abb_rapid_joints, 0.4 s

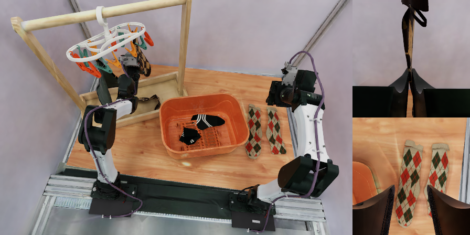R joints -11 91 89 -45 -8 -8, 408 -367 230, 69 0 -72, 0 -100 0, 50. L joints -7 110 64 66 -7 3, 563 266 279, 94 2 34, 2 -100 0, 4. Camera -118 36 944, 49 2 -87, 8 -100 2
T_ROB_R: MoveAbsJ [-10.9,91.3,89.0,-44.6,-7.9,-8.1], vmax, fine, tool0;
T_ROB_R: g_MoveTo 50.0;
T_ROB_L: MoveAbsJ [-6.8,110.1,64.0,65.9,-7.1,2.8], vmax, fine, tool0;
T_ROB_L: g_MoveTo 4.2;

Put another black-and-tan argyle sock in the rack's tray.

T_ROB_R: g_MoveTo 51.3;
T_ROB_L: MoveAbsJ [-14.3,112.9,62.9,64.9,-16.6,4.3], vmax, fine, tool0;
T_ROB_L: g_MoveTo 0.0;
